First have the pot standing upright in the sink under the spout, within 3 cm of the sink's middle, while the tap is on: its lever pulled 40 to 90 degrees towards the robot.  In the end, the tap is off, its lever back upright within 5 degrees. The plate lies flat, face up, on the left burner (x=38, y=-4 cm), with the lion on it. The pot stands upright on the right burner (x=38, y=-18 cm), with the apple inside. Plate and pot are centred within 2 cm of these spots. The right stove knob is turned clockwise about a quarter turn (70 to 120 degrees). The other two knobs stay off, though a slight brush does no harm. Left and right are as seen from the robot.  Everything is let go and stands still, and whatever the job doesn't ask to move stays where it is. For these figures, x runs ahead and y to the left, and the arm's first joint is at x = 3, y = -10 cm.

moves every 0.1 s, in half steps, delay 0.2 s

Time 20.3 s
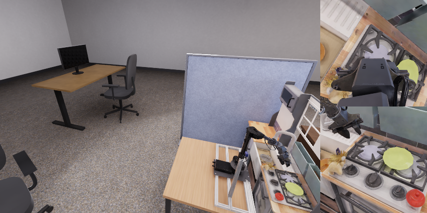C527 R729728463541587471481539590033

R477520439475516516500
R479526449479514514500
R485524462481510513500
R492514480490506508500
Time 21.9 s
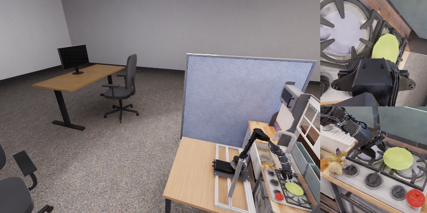C527 R722737442516577438485564576033

hold
R502510492
R503520486
R502518490
R503516493
R507514493
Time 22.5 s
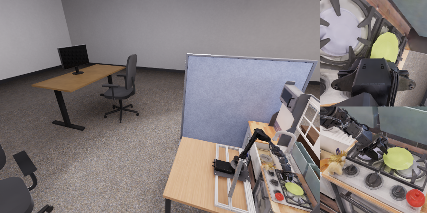C527 R721739440513576437486565575033

R506516491
R505516493
R505514493
R505514493
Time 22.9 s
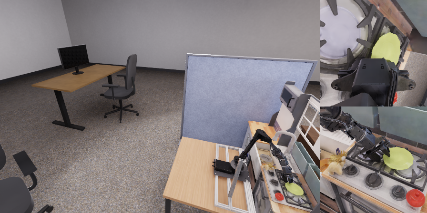C527 R722742438513576437486565575033

R505512493
R505512497
R502510498
R502510500
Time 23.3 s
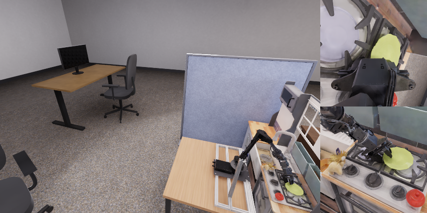C527 R722743437515576436486566574033

R502510500
R502510500
R502510500
R502508500
R502508500
R502508500
R500508500504500501467
R502508500504500501467
R502504500502500500481
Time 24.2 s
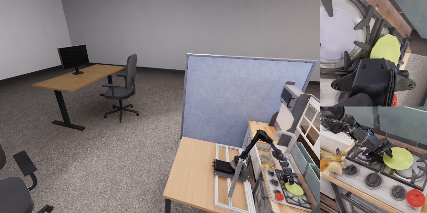C527 R723743437515576436486565574026

R502502502502500498489
R502502502502500500489
R500502502502500500489
R500482502494500497490
R502462502487500495490
R498436512476500495490
